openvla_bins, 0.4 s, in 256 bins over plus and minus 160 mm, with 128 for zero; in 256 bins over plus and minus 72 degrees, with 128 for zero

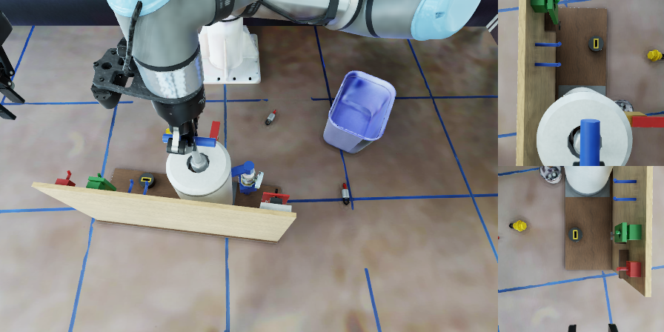R -419 -106 475, -3 42 90, -11 90 -43, 32. L -107 -46 500, -6 41 91, 11 -90 42, 17. Camera 817, 4 -42 -91

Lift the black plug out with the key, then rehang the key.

128 128 128 128 128 128 94 129 128 129 128 126 129 0
